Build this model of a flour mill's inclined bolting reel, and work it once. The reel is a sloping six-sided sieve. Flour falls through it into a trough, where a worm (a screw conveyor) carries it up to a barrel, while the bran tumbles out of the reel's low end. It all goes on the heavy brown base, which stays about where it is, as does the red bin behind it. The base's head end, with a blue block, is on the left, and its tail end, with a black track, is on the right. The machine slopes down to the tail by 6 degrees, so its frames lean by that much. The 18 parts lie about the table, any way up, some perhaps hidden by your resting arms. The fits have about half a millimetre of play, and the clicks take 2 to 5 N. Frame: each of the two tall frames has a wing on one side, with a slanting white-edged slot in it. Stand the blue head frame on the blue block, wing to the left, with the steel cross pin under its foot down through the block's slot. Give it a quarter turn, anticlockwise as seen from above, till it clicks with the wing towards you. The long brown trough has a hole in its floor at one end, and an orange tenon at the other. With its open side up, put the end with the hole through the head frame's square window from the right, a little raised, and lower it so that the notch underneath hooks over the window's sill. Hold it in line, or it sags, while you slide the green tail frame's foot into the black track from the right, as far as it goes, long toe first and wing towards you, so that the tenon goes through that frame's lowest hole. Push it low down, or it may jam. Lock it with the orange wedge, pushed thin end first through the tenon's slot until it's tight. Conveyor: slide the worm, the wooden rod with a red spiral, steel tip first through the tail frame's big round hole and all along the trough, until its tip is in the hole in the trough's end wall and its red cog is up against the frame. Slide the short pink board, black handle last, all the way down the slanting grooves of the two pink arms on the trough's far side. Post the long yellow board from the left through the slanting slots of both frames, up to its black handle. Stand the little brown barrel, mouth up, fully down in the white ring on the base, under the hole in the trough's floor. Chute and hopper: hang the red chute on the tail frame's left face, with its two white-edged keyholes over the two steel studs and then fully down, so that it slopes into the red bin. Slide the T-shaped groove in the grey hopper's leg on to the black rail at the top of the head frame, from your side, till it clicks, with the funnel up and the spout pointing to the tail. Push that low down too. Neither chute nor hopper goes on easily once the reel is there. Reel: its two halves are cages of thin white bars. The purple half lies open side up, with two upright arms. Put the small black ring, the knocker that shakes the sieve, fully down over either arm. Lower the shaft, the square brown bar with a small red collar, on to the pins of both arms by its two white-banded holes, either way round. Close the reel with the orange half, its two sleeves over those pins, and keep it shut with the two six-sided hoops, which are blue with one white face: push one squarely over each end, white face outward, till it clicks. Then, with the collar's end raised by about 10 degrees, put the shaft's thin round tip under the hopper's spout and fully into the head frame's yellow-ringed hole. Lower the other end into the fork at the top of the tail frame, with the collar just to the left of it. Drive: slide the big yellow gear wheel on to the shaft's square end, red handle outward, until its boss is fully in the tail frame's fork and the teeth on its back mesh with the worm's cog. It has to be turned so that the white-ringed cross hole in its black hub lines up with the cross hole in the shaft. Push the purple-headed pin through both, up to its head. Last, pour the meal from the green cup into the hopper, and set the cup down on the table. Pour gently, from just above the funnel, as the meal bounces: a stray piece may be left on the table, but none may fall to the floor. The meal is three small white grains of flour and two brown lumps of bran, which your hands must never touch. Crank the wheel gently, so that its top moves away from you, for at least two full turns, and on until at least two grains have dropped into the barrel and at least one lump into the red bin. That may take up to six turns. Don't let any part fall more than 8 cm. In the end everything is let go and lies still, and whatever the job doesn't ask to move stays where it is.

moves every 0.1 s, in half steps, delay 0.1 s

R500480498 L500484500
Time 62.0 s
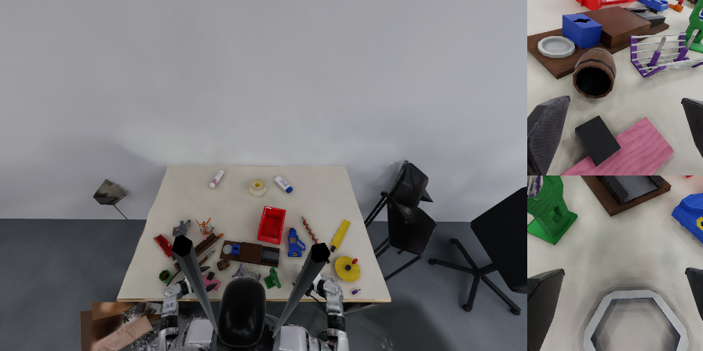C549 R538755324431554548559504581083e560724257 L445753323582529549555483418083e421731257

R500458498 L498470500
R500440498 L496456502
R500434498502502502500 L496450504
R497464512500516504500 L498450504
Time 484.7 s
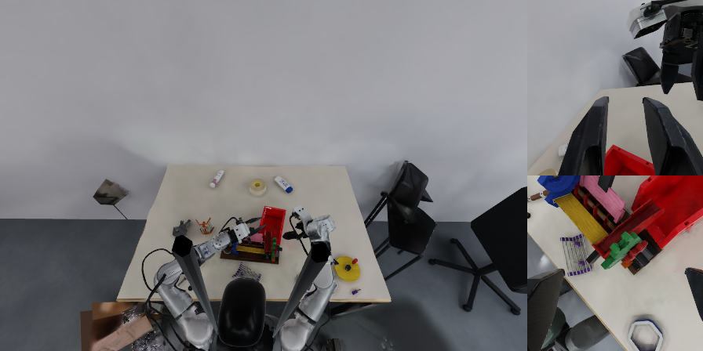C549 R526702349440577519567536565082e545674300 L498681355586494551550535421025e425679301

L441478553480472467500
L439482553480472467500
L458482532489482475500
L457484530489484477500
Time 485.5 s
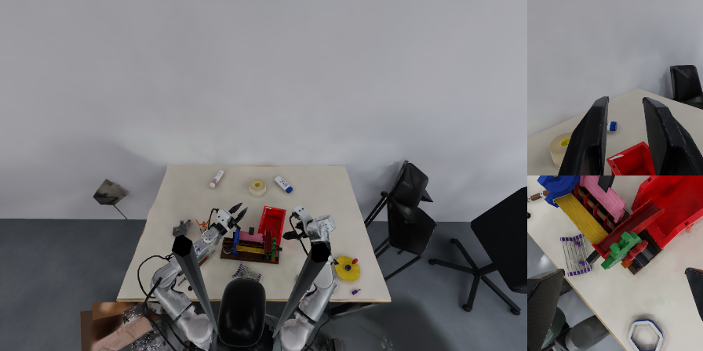C549 R526702349440577519567536565082e545674300 L480682370564488576576504436025e422683299

L455480518493484480500
L475486511493490484500
L478492509495492486500
L480496507493492488500e494518498
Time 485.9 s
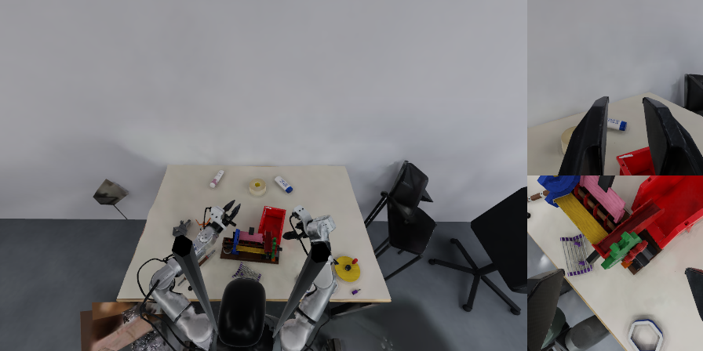C549 R526702349440577519567536565082e545674300 L473681373557487581582496443025e420685298

L478494507495492486500e492520496
L482484505497494488500
L488478501502496492500
L488486501500496492500
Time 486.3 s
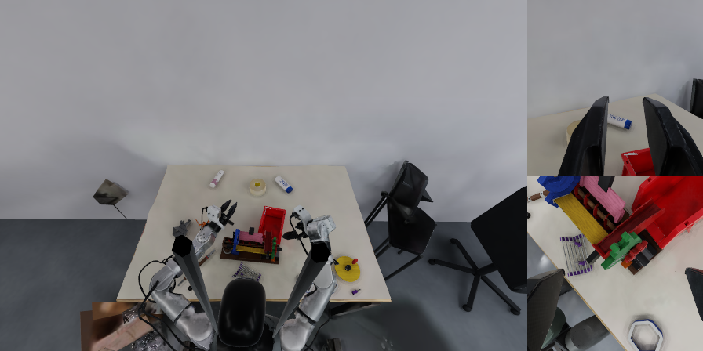C549 R526702349440577519567536565082e545674300 L469682375551488585585490447025e419687298

L488490503497496490500
L488492503497496490500
L490490503498498492500e496520500
L496490500500500494500e496520500
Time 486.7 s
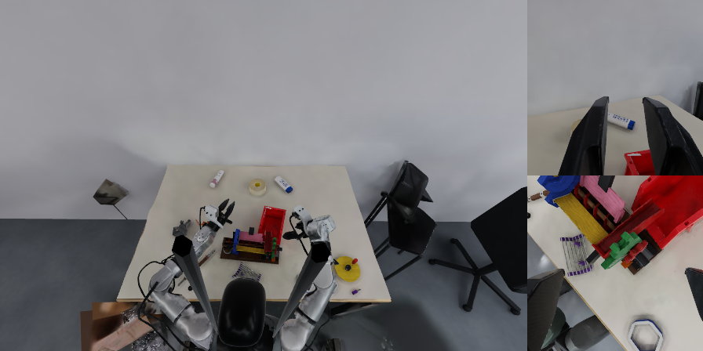C549 R526702349440577519567536565082e545674300 L466683376548489587586486451025e419688298

L502480496504502496500
L510472491508502498500
L508482494506502498500
L508484494504502498500
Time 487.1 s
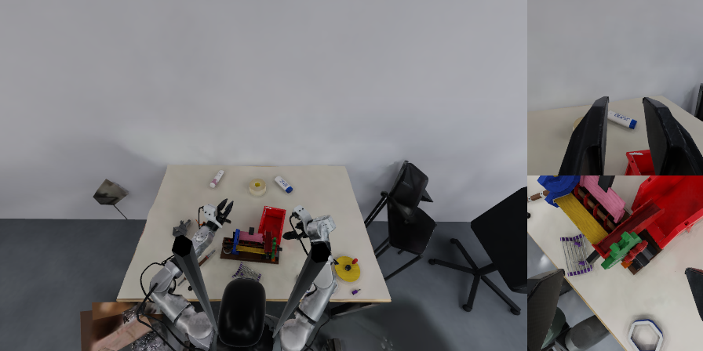C549 R526702349440577519567536565082e545674300 L465682376547489588586485452025e419690297

L508490494
L506496496
hold
hold
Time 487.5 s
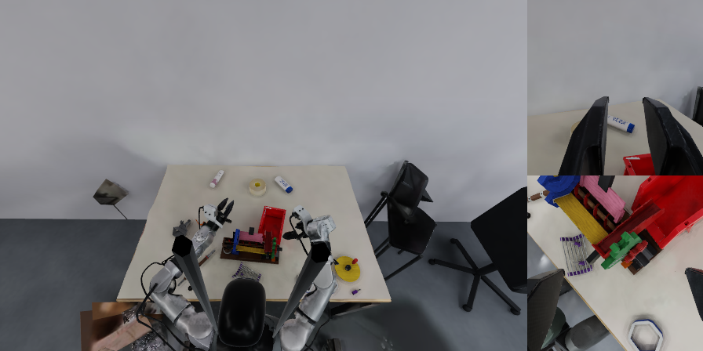C549 R526702349440577519567536565082e545674300 L466681375548487587586485451025e419690297

hold
hold
L470510510494492492500
L443516519487482483500
L439514519487482481500
